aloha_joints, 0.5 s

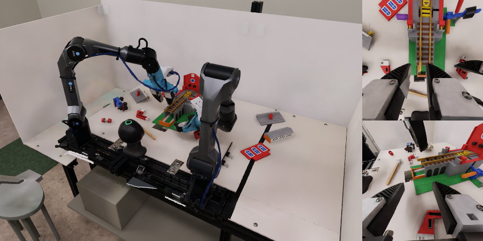R joints -1 97 -26 -87 -60 27, 250 -74 205, 23 87 -45, 97 -25 0, 69. L joints -51 95 -73 19 59 -58, 290 45 258, 38 -2 -92, 0 -100 2, 33. Camera -543 -509 840, 71 40 -57, 49 -87 0
[-0.898, 1.667, -1.274, 0.332, 1.022, -1.006, 0.36, -0.012, 1.690, -0.451, -1.526, -1.041, 0.475, 0.74]

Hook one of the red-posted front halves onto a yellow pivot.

[-0.717, 1.601, -1.230, 0.133, 1.110, -1.075, 0.38, -0.012, 1.690, -0.451, -1.526, -1.041, 0.475, 0.74]
